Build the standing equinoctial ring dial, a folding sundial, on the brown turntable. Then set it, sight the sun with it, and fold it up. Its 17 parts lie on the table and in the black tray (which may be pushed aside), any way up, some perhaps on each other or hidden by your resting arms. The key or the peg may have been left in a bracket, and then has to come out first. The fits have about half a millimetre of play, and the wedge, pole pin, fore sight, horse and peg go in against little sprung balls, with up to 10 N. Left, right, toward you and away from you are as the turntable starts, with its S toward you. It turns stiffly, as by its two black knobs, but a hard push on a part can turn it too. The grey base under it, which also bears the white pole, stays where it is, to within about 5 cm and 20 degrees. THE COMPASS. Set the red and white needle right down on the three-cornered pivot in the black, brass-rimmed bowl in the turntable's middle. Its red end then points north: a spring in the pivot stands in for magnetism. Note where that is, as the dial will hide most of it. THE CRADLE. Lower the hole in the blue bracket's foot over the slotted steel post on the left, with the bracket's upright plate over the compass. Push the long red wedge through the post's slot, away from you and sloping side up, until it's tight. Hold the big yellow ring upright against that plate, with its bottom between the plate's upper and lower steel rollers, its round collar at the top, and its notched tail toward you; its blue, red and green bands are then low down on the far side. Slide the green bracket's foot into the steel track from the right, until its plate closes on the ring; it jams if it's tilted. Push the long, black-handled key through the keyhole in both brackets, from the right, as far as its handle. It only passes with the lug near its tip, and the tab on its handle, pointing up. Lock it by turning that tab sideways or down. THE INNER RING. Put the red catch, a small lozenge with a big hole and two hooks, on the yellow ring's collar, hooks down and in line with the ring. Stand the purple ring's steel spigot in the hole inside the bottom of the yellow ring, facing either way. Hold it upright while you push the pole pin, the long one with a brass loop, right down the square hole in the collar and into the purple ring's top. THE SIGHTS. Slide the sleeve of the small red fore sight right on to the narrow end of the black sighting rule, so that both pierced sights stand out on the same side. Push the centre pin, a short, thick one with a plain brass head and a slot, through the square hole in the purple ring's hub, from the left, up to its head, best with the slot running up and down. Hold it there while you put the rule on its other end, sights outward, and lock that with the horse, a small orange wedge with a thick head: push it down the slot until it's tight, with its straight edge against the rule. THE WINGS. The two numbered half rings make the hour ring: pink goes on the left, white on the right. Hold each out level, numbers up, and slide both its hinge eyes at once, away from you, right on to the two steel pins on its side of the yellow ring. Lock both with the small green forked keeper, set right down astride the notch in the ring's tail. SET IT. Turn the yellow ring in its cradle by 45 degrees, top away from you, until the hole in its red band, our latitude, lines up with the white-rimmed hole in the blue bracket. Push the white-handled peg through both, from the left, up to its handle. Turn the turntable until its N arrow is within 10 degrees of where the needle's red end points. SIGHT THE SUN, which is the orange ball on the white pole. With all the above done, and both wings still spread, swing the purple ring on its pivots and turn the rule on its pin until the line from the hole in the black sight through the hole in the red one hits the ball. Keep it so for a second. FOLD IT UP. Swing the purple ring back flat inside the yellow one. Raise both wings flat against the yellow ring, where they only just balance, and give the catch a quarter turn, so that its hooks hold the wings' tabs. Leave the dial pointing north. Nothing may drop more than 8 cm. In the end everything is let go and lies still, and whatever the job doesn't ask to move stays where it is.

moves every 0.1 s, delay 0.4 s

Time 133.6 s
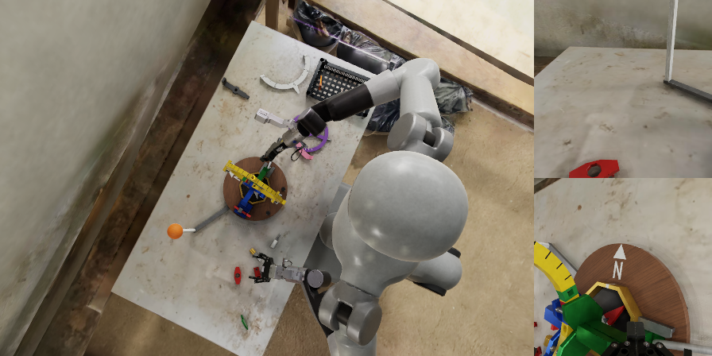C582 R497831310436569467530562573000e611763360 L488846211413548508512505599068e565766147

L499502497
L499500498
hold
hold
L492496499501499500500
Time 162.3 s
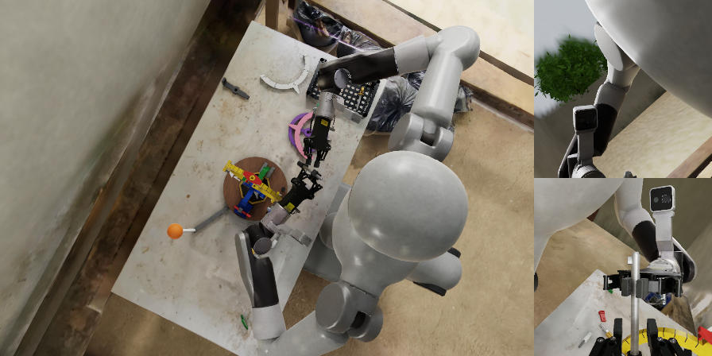C582 R537769295476507403417447517024e624734369 L539763289567488573563561452008e508766164

R499501502
R499501502
hold
hold
hold
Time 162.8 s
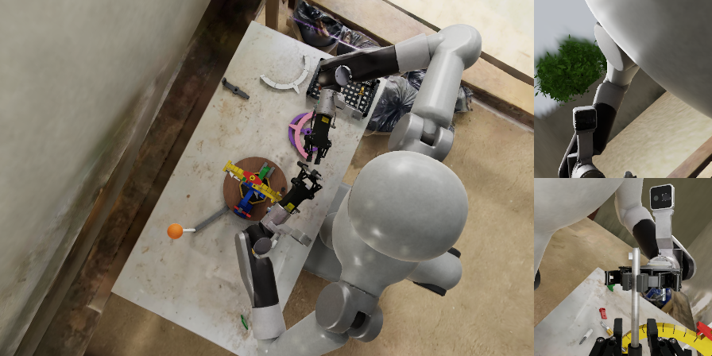C582 R537769297476508403417447517024e624732369 L539763289567488573563561452008e508766164

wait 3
L494496501498497497492
L487492502496494493492
L474486501494491487492
L463481501492489482492
L455476501494488478492
L452471501497487476492
R492494502497503500500 L450470504501489476492e507505497
R484488503493507501500 L451469506505490476492e508513506
R469479507487513502500 L449468509509491475492
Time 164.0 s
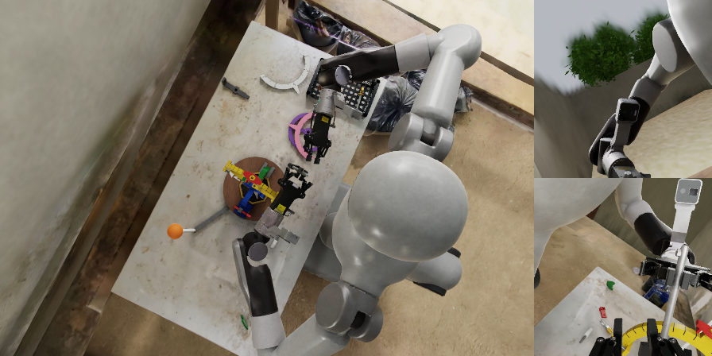C582 R537770297475508403417447517024e624732369 L526755291552481583582539458009e508763159

R460472511482517502500 L449468509510492476492
R453472517480520503500 L454472510510494479492
R450474521480522504500 L460475509510495482492
R452480520482520504500e498544485 L470482507508497486492e505518522
R456485517486518505500e495549481 L480487505506498490492e506515518
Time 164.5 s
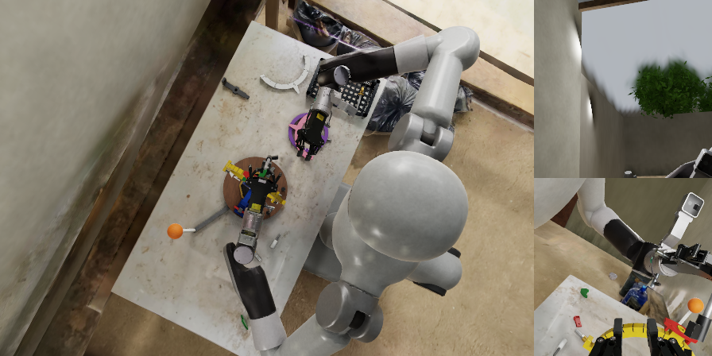C582 R527762300462494408422450536024e624736368 L499738293521457588597497476009e511765160

R466489513489514505500 L487493503504499493492
R476493508493509504500 L492497502502500496492
R484496505496506502500 L496499501
R490496503498504501500
R496498501
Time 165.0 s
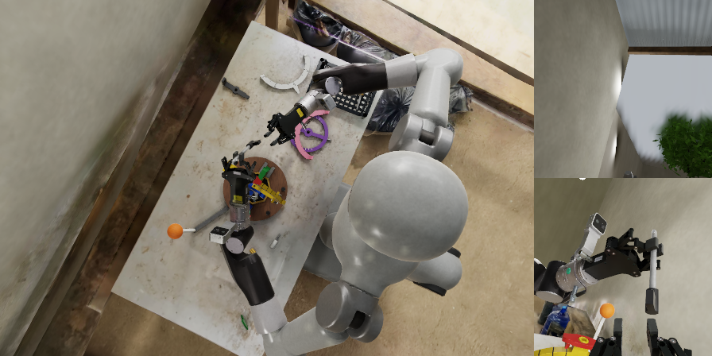C582 R503752310434466433445461574024e622752363 L483728297501442582594474480009e512773170

R499498500
hold
hold
R495500497501504503500
R489502495503509505500
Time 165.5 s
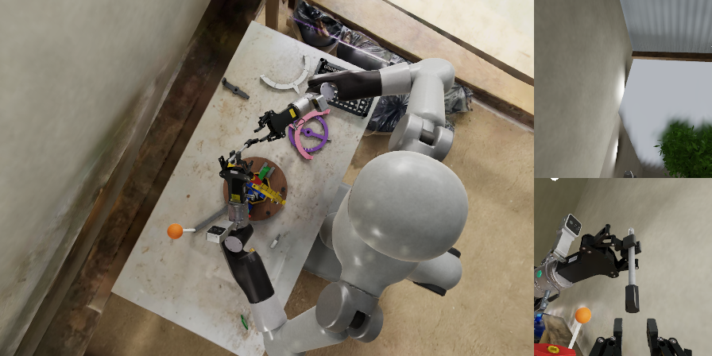C582 R497750313430461440452463580024e620760360 L481727297500441581594472480009e512773171

R492496490502509506500
R496488487501507508500
R494488488500503505500
R490491490
R491492491
R494494492
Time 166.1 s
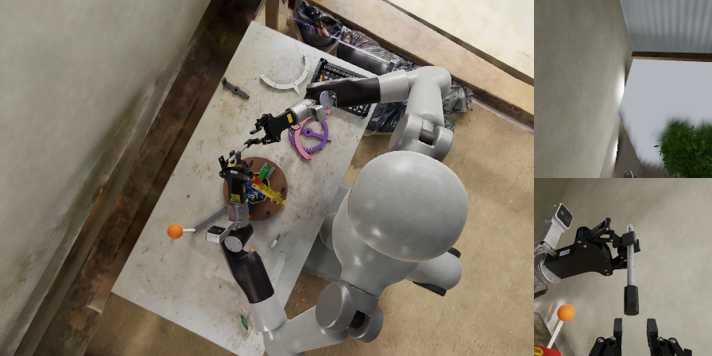C582 R493750310427458447465456583024e619764356 L481727297500441581594472480009e512773171

R497497495
R500498497
hold
hold
hold
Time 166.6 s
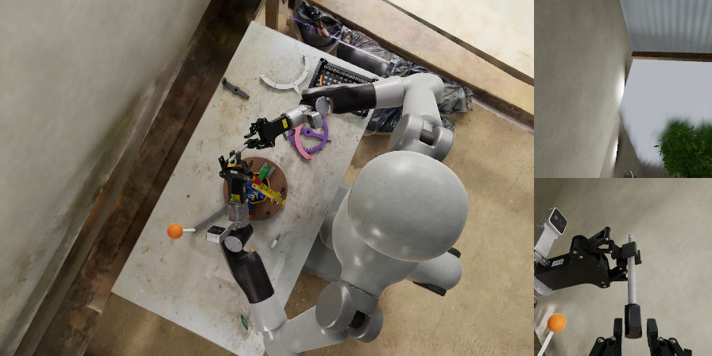C582 R490746307427456448467456584024e616769354 L481727297500441581594472480009e512773171

hold
hold
R500501499
R499501498
hold
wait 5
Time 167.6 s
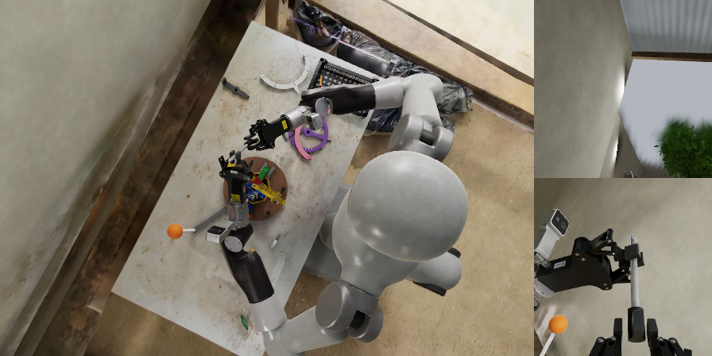C582 R489746306427456448467456583024e616769353 L481727297500441581594472480009e512773171

R500501500501500499477
R500501500501500499477
R501500500500500500486
R501500500500500500486
R501500500500500500486
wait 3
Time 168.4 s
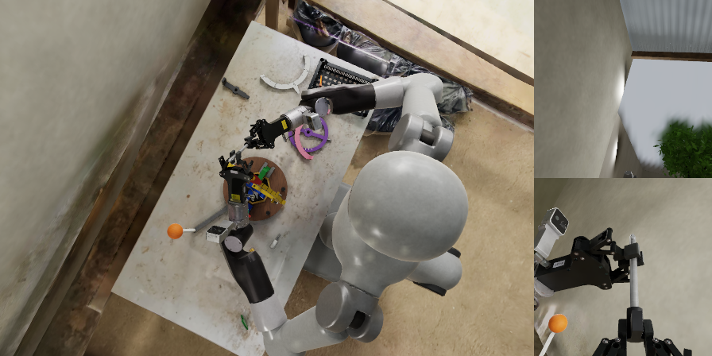C582 R489746306426457448467456583016e616769353 L481727297500441581594472480008e512773171

hold
L500500500500499500517
L500500500500499500517
L500500500500500500514
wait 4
L501506494
L501511487
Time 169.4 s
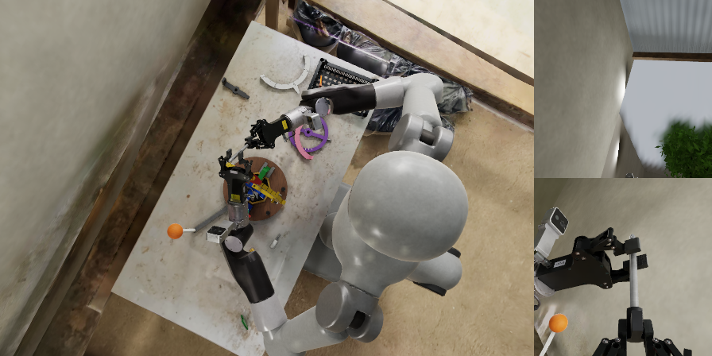C582 R489746306426457448467456583016e616769353 L481727297499441581594472480024e512773171

L500514483
L500514483
L500510488
L500507492
L500503496
L500502499
hold
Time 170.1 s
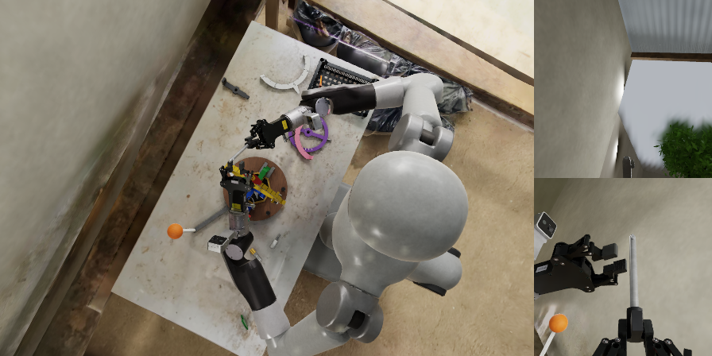C582 R489746306426457448467456583016e616769353 L482732291500441581594472480024e514772166

hold
R503507503500500498490 L504508497498500499500
R505514507500499497490 L507515494497500497500
R509528516498500493490 L513527485494500497500
R512538525496501490490 L518537479492500497500
R515545531494501487490 L522545473490500498500
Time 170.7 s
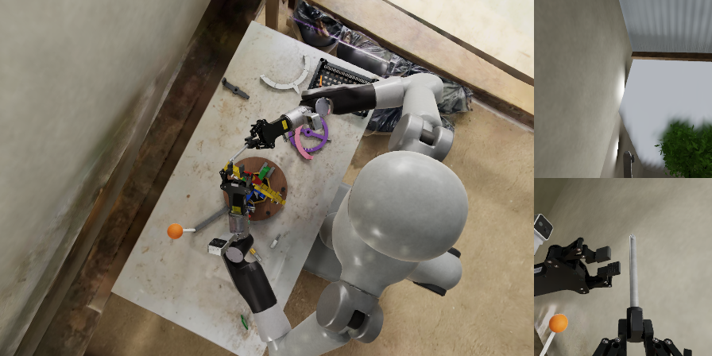C582 R490746306426457448467456583016e616768354 L482734289500442581594472480024e516771163

R515546536492501485490 L523547470490500498500
R517550536493500483490 L524549471490500497500e523481471
R518551534494498482490e511481507 L525550472489499496500e523482476
R519554529498494480490e506483508 L525550474489498494500
R519556525501492479490 L525551477489499494500
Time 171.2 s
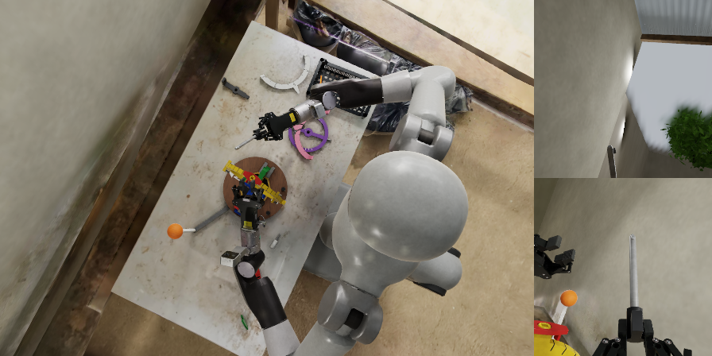C582 R495761317421464451461468586016e622762357 L489749279497451587593467485024e522765152

R519557519505489479490 L527553482489499492500
R519557513508487480490 L527555484489499490500
R517556508512487481490 L529556490489500488500
R517557504514486481490 L529556495489500487500e521507500
R516555502515487483490 L529553500490499485500e524513503
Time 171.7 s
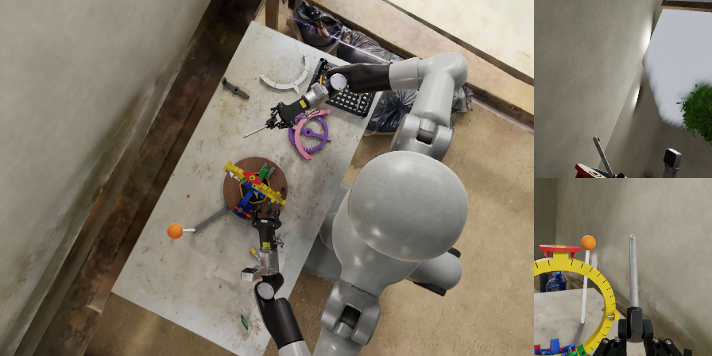C582 R505787331419489443444489582016e625753361 L501774266492468594590458493024e532757141

R515554500515488485490 L526550503491499485500
R514547499512491487490 L527548508492500485500
R511540501509494490490 L527547511492501485500
R508529502506496493490e493513495 L528547514493501484500
R505520502503498495490e494511495 L527548516493501484500
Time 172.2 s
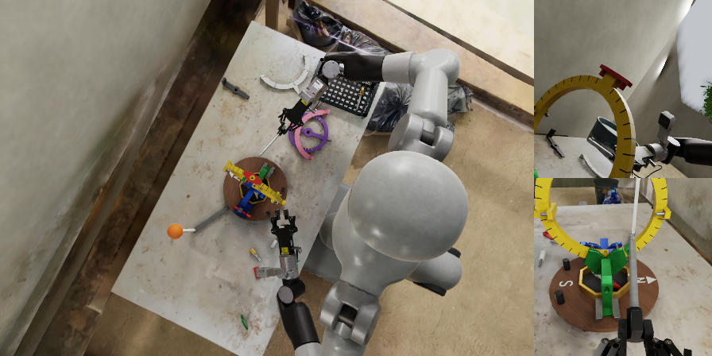C582 R516818333439531427422494562016e620754363 L515802263486489598579439504024e540759140

R503513502501499497490 L525543516493501486500e518520518
R503510501 L521537513494501488500e517517517
R500505500 L515527508496501491500
R500502499 L511520504496501493500
L507512502497500496500
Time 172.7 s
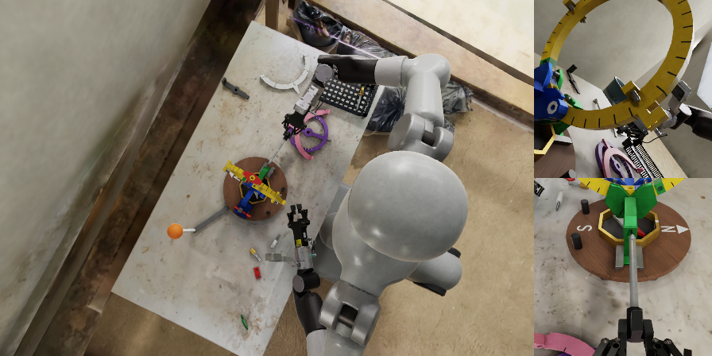C582 R521834333452549427416498554016e616758362 L529827269488507599559420513024e547768147

L505508501498500497500
L504504500
L502502500
hold
hold
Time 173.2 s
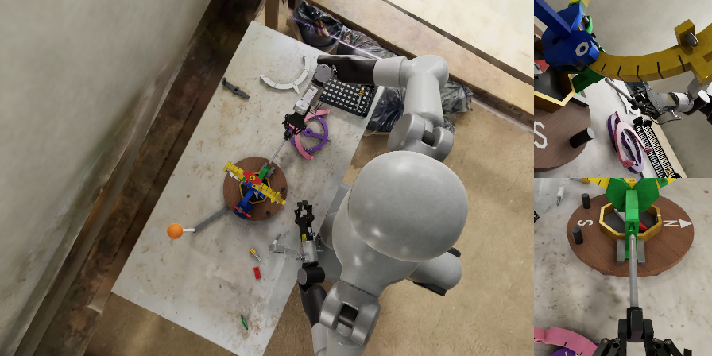C582 R521835334453550427416499554016e615759361 L535837272490515598549415518024e551773151

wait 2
R499501498
R497501496500500499490
R496501494
R496499494
R497499494
R497499494499500500490
R498500496
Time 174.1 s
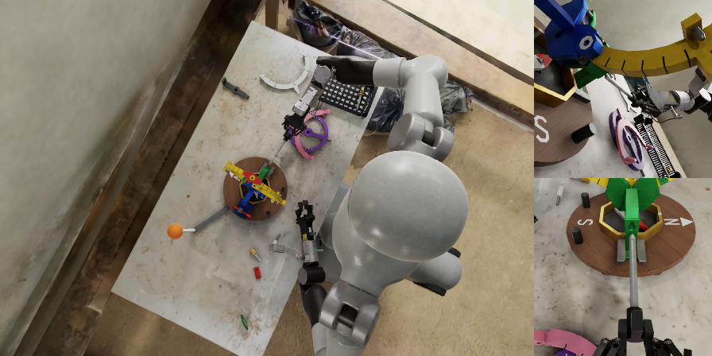C582 R521836333453550427416500554016e615759361 L535838272491516598548414518024e551773152

R499500498
hold
hold
R499500497
R497499495
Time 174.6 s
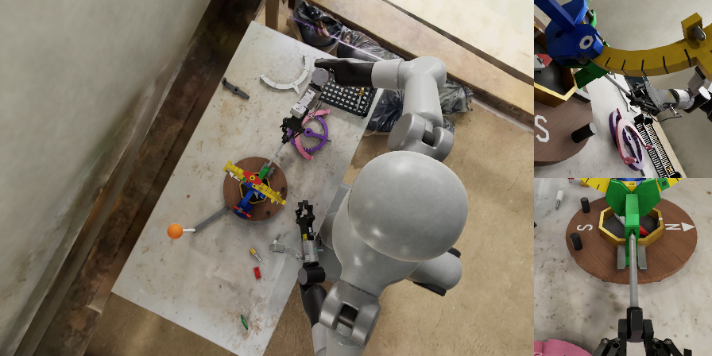C582 R520836330453549427416501554016e614760361 L535838272491516598548414518024e551773152

R497499494
R496499494
R496500493
R496499494
R498499497
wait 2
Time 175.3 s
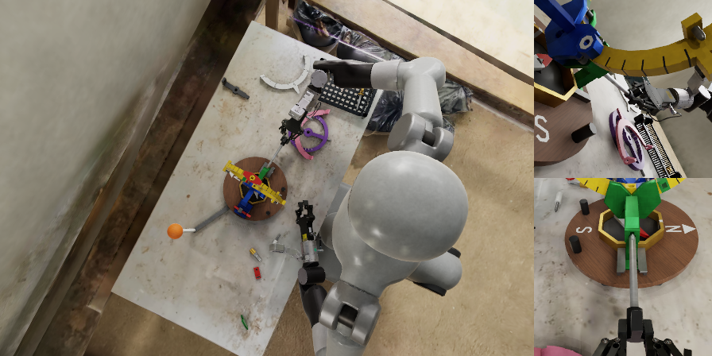C582 R518836328454550427416501554016e614761361 L535838272491516598548414518024e551773152

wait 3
R498500496
R495500492
R494500489
R494500490
R494500490
R494499490
